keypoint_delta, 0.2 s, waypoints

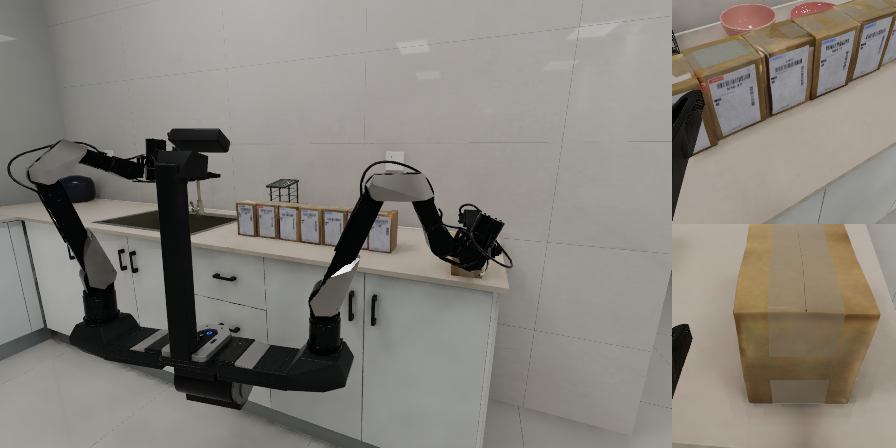R 368 261 887, 32 10 94, 95 -2 -32, 106. L -425 87 1143, 81 8 58, 58 1 -82, 105. Camera 371, 0 22 97, 100 0 0

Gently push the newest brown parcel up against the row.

R506511499496496501504503498 L500500500503500497497500504
